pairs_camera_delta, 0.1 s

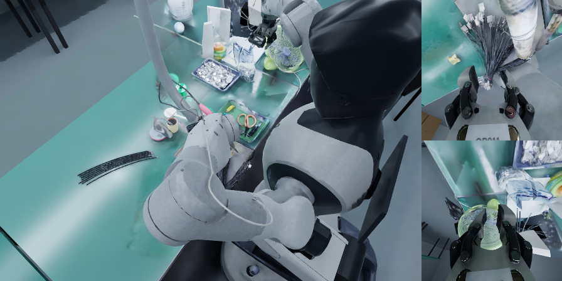R 246 -432 1205, 1 57 82, -77 -53 37, 21. L 2 70 932, -7 37 93, 90 -37 22, 57. Camera 950, -1 -56 -83

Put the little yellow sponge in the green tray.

R: position x=+0 y=+0 z=+0 rotation rx=+0.0 ry=+0.1 rz=+0.0 grip=-1 | L: position x=-21 y=+20 z=+5 rotation rx=-0.1 ry=-2.4 rz=-4.2 grip=+1
